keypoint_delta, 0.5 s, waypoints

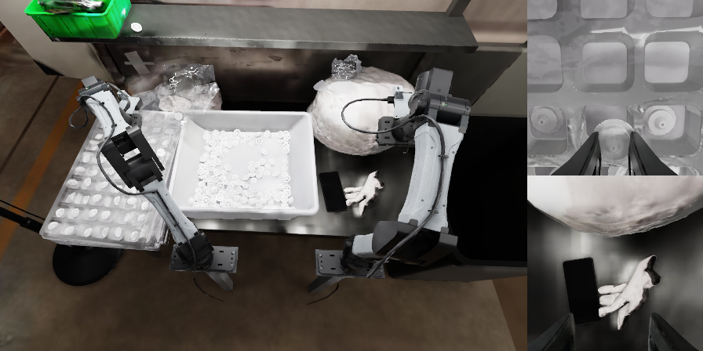R 333 595 442, 1 90 44, 100 1 -4, 46. L -443 770 590, 2 96 27, 99 1 -10, 20. Camera 901, 0 88 48, 100 0 0

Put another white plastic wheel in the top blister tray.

R500500500495499501504499501 L490514497500497507510499506
